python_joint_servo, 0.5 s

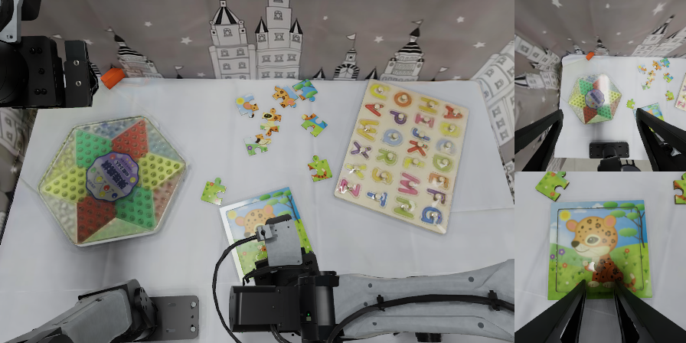R joints 88 81 32 -30 29 71, 88 -8 21, 48 14 -86, 25 -97 -2, 38. L joints 12 76 98 -84 6 10, 271 271 314, 47 0 -88, 0 -100 0, 98. Camera 10 38 684, 35 -3 -94, -4 -100 1
right.servo_j([1.543, 1.422, 0.559, -0.530, 0.502, 1.242])
right.gripper.move(0.038)
left.servo_j([0.210, 1.324, 1.705, -1.467, 0.100, 0.182])
left.gripper.move(0.098)

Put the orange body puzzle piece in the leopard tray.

right.gripper.move(0.051)
